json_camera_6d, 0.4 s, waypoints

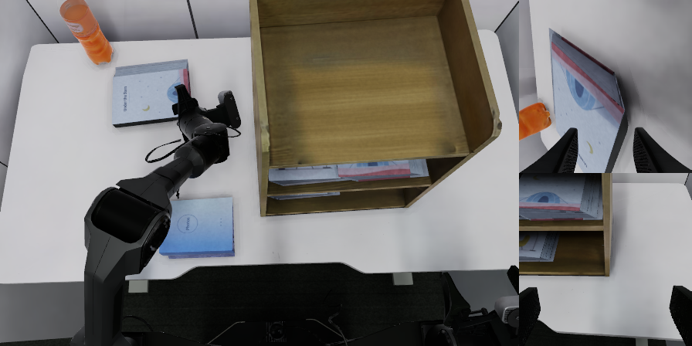R 340 162 676, -9 -65 75, 100 -9 4, 99. L -168 -132 995, -38 -35 86, 24 86 45, 40. Camera 957, -2 -32 -95
{"right": {"position": [0.340, 0.162, 0.676], "rotation": [-0.041, -0.755, -0.655, 0.995, -0.087, 0.038], "gripper": 0.099}, "left": {"position": [-0.168, -0.132, 0.995], "rotation": [0.893, -0.381, 0.241, 0.244, 0.857, 0.454], "gripper": 0.040}}

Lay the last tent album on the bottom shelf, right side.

{"right": {"position": [0.341, 0.162, 0.676], "rotation": [-0.042, -0.755, -0.655, 0.995, -0.087, 0.038], "gripper": 0.099}, "left": {"position": [-0.175, -0.146, 1.023], "rotation": [0.871, -0.399, 0.288, 0.214, 0.835, 0.508], "gripper": 0.041}}
